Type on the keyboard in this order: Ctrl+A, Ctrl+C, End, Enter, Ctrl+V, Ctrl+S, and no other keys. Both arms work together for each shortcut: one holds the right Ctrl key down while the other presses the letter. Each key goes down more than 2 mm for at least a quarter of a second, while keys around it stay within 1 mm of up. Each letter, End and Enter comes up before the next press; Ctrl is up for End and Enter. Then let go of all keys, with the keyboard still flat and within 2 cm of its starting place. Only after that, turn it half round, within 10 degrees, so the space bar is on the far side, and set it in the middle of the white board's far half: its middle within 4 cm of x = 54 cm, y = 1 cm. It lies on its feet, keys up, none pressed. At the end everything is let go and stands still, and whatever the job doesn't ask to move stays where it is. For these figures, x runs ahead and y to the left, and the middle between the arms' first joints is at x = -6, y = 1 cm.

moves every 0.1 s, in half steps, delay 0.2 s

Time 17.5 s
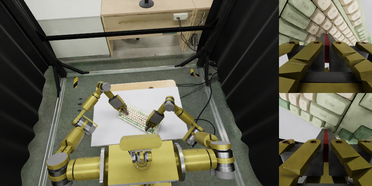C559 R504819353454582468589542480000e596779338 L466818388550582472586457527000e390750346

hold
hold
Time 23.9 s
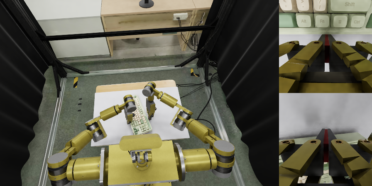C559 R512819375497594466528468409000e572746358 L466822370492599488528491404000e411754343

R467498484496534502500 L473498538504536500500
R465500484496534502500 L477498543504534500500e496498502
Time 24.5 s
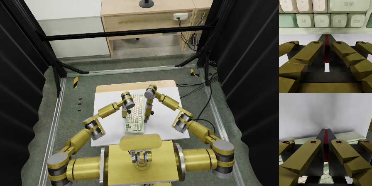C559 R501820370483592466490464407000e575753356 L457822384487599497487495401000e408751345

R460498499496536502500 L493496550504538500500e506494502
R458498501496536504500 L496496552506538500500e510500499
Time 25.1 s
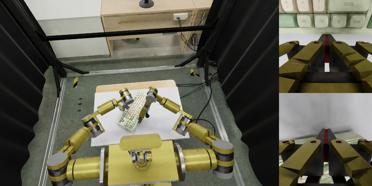C559 R488819370467590472453459422000e577758353 L454821402488599508444500417000e408746348

R460498521498538504500 L512498553506540500500e522494498
R460498525496538506500 L523500550506540500500
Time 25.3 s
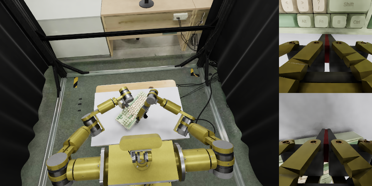C559 R483819372462589477442457430000e577760352 L455820409489599512432501427000e409744348

R458498529498540506500 L522498554506542500500
R459498535498542506500e501512492 L528496552508542501500
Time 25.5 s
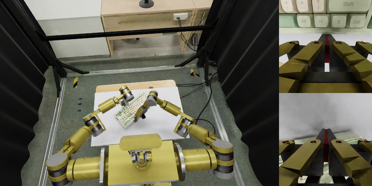C559 R479819374457589481433455441000e577763350 L457820415491598516421503439000e411743348

R461496539497540508500e500508494 L530496554510544501500e522490498
R467498548500542506500 L534498555510544501500e526492496
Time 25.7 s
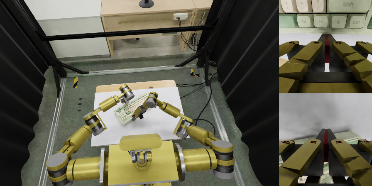C559 R474819377453587488425453453000e577764349 L461820421494598521411505454000e413740349

R466498552500544506500 L541500551510544501500
R466496556499544508500 L541498549512546501500
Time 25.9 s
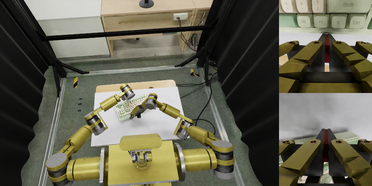C559 R470819382450586495419451467000e576766347 L464820428498597526404506471000e416739349

R468496560501544508500 L539496547514546499500
R466498558501542508500 L531498540514542499500
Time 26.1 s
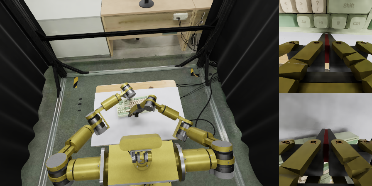C559 R466818387447585504416448482000e574767345 L470819434503595531401506490000e417737349

R464498558502540506500e476494494 L526500534512538499500
R472500556502536506500e478488500 L522502530512536499500e494516496
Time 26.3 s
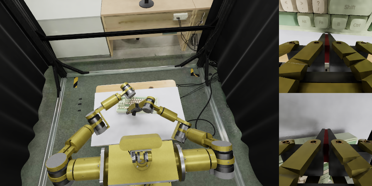C559 R462818394446583514416445496000e571768343 L474818439510593536401507509000e417737349

R478496553504532506500 L520502523510532497500e492518495
R483498545502528504500 L519504515508526497500
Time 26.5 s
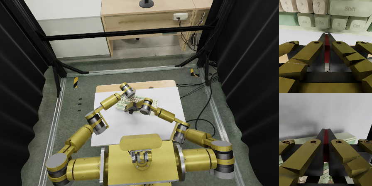C559 R458818400446581522418443508000e568768342 L477818442515591539403506524000e416738349

R485500539502522502500 L513500515508522499500
R490500531502518502500 L509502513506518498500
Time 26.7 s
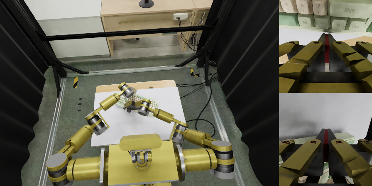C559 R456818405447580529421442517000e565767342 L480818444521589540407507535000e415739348

R492500524502514502500e495488510 L507502509504512498500
R497500516502508502500e503488512 L506502504502508498500
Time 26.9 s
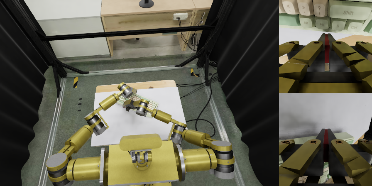C559 R455818409449580533423441523000e563766341 L482818446525588541410506543000e414740348

R501502512502504500500 L504506502502504498500
R498506504 L502506504
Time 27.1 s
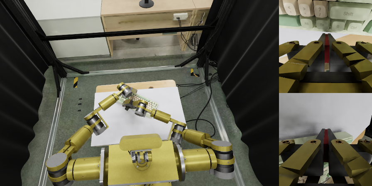C559 R455817411450579536424440525000e563765342 L482819445526588540411506545000e414740348

R498508500 L500508502e502490504
R498504496 L502506504e508484505
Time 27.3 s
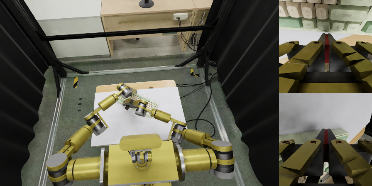C559 R454818412450578537424440525000e563765342 L482819446527588540411506545000e414740348

R498502494 L502502506
R495500488 L505498512504500498500
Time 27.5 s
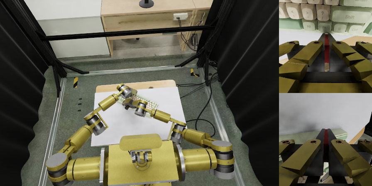C559 R454818412450578537424440525000e563765342 L482820446527588540411507545000e414740349

R491498481 L507496519510500497500
R503472486 L501482510506500496500
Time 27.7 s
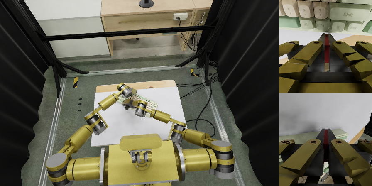C559 R454818411450578537424440525000e563766342 L483820448527587541411506546000e414739349

R515446493 L498470502
R573426487500500500540 L478440498500500500540
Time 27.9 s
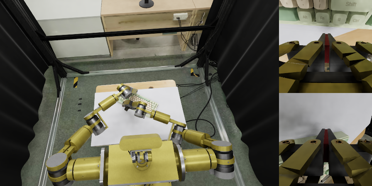C559 R454816409450579537424440525000e563766342 L483819448529585544411506546000e413740349

R632416481500502500540 L458418495500500500540
R666436483502502500540 L430428491502500500540
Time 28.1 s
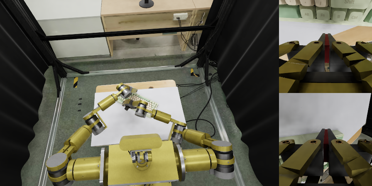C559 R460808407450579537424440525006e568767343 L482813448529585543412506546006e409740350

R682456479502500500540 L411442484502500500540
R668476482500500500540 L409464486500500500540
